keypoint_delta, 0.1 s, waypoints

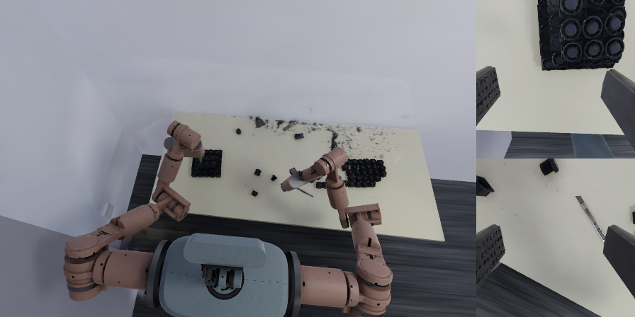R 261 1136 404, -11 98 16, 91 3 42, 82. L -201 1110 521, 3 99 11, 100 -2 -7, 82. Camera 1293, 1 90 43, 100 -1 0

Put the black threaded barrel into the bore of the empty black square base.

R455504493502501494488495521 L557492509500500486506497525
